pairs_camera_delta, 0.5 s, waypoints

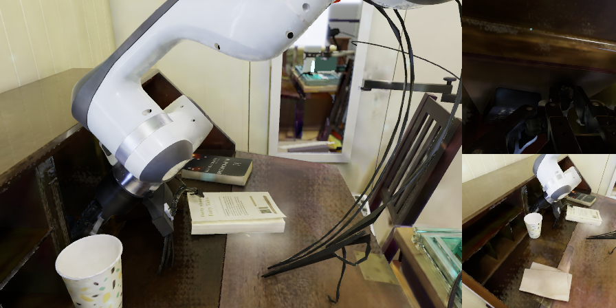R -296 162 616, -71 68 17, 17 40 -90, 21. Camera 428, 0 -91 -41

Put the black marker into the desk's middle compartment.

position x=+0 y=-1 z=+2 rotation rx=-0.2 ry=+0.2 rz=+0.5 grip=-18
